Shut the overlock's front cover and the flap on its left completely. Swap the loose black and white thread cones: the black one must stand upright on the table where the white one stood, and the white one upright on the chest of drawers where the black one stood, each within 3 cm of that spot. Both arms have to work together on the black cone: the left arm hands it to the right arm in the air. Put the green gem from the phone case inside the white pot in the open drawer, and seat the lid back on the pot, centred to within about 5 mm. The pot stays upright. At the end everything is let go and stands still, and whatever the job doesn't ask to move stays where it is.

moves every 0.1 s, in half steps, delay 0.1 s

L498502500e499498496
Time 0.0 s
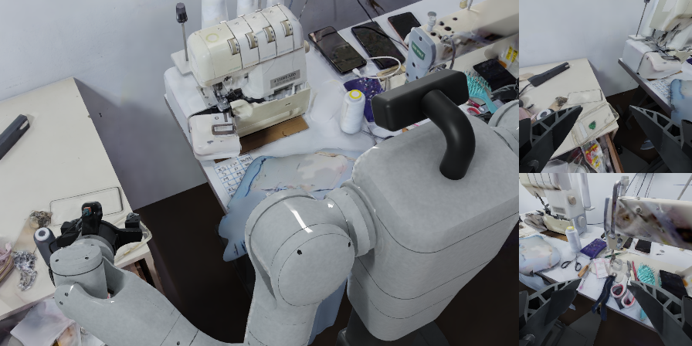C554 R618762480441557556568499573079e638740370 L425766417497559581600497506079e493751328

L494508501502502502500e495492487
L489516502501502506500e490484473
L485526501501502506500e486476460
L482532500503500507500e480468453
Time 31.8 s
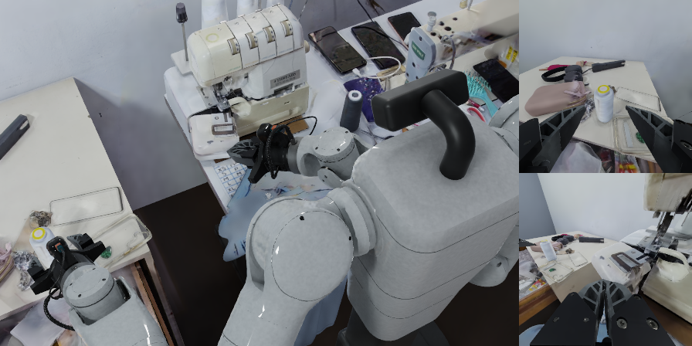C554 R482774460417541538542501591000e601758392 L394783409446550568578500562066e478727305

R519496535
R514496530
R511498523
R507498516
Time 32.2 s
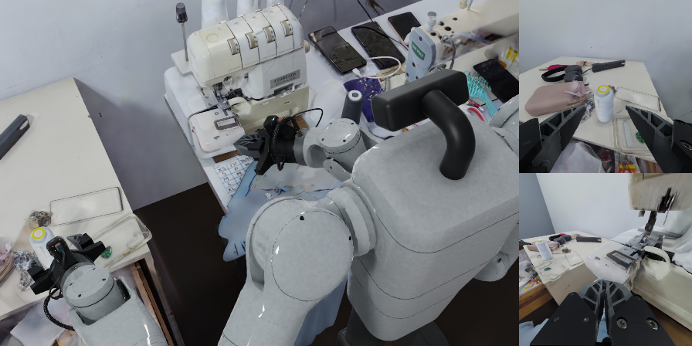C554 R486774465417541538542501591000e602758395 L394783409446550568578500562066e478727305

R505498513
R502496511
R500496508
R501496504
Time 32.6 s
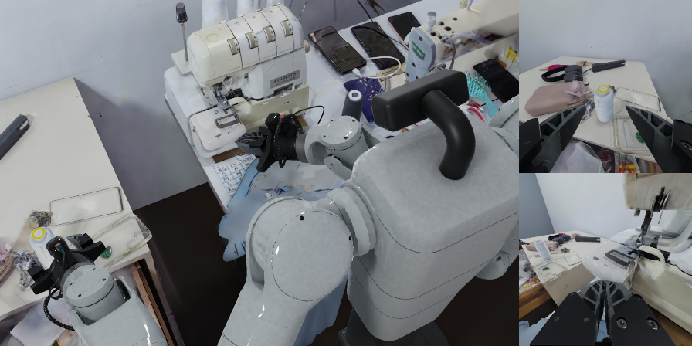C554 R486774467417541538542501591000e603758396 L394783409446550568578500562066e478727305

R501496504
R501496504
R500498502
R500498502
hold
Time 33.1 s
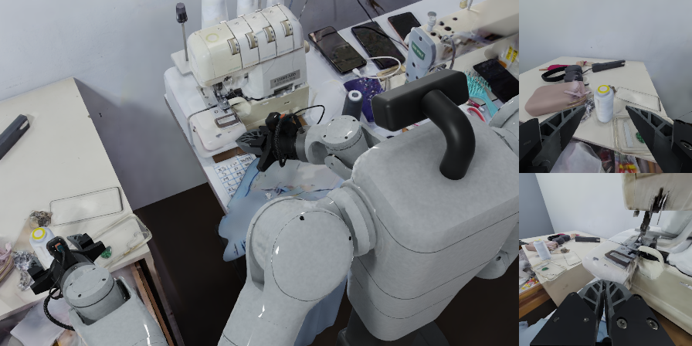C554 R486774467417541538542500591000e603758396 L394783409446550568578500562066e478727305

R499498504
R501498506
R501498506
R501498504
R501498504
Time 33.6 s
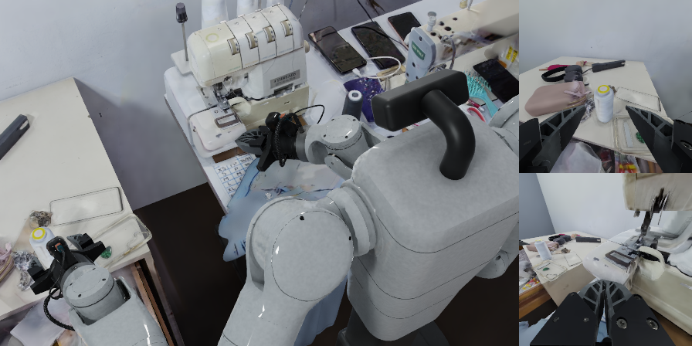C554 R486774467417541538541501591000e603758397 L394783409446550568578500562066e478727305

R501498504
R501500504
R501500504
R501498504
R501498504
R501498504
R501500504
R501500504
R501498504
R501498504
R507496495
R514494485
R534486465500500500525
R552480448498498498525
R562474442497496497540
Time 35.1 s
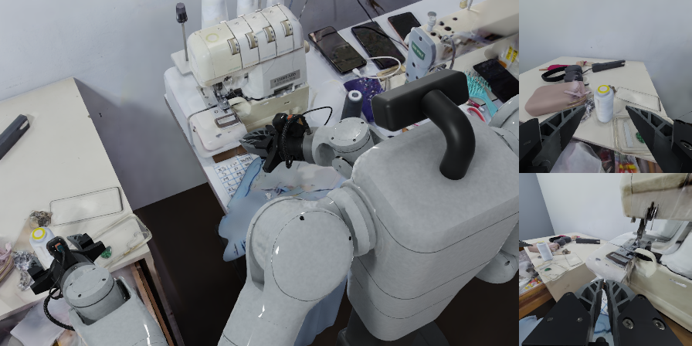C554 R491771464417539539542500591014e607758393 L394783409446550568578500562066e478727305

R563470446498496498540
R549480462498498498540
R535490473497498497527
R518500485496498499513
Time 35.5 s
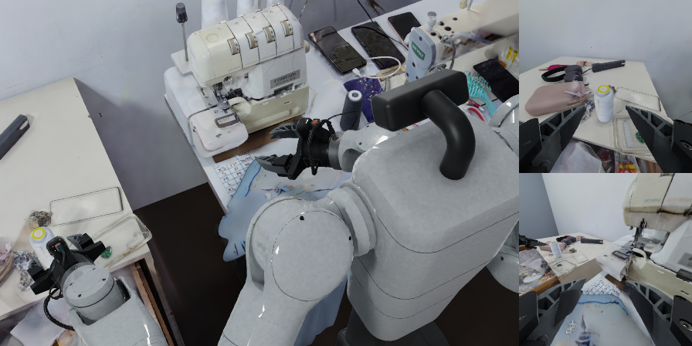C554 R500765456416540538541499591065e617756387 L394783409446550568578500562066e478727305

R506502493
R501504496
R501502496
R501502496
R499504496
R501504496
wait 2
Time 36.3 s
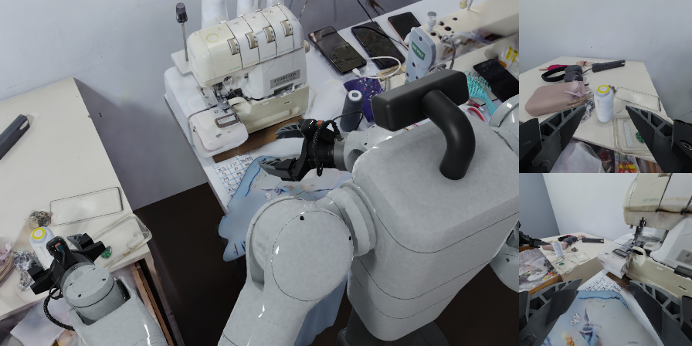C554 R503765454416541537540500592078e619755386 L394783409446550568578500562066e477727305

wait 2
L500498502e498500502
L496494507503496497500e493496503
L495488513507492495500e485492503
L493482521509490496500e478488505
L495484523512488492500e474486507
